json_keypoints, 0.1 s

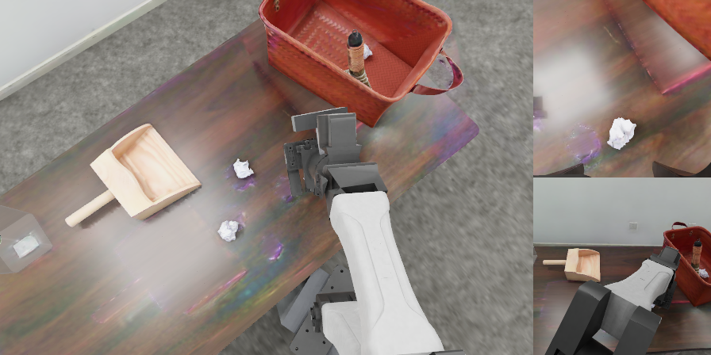R 210 168 73, 30 31 -90, 71 -71 -1, 74. Camera 13 162 757, 21 13 -97, 55 -84 0
{"arm": {"points": [173.8, 131.0, 181.3, 176.7, 201.8, 73.6, 243.0, 135.1, 72.6]}}

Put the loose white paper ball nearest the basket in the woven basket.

{"arm": {"points": [170.8, 132.2, 180.5, 178.3, 206.1, 75.2, 243.4, 138.7, 74.3]}}
